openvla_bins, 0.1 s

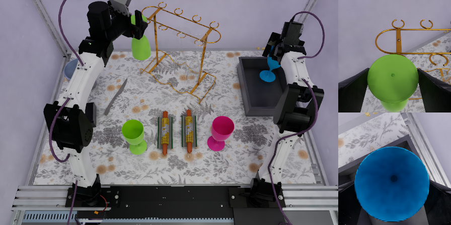R 478 -250 1045, 35 -31 88, 90 38 -23, 79. L -118 -339 872, 52 -68 52, 85 46 -25, 75. Camera 945, -1 -50 -86

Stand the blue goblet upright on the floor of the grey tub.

128 128 131 128 128 128 168 128 128 128 128 128 128 170
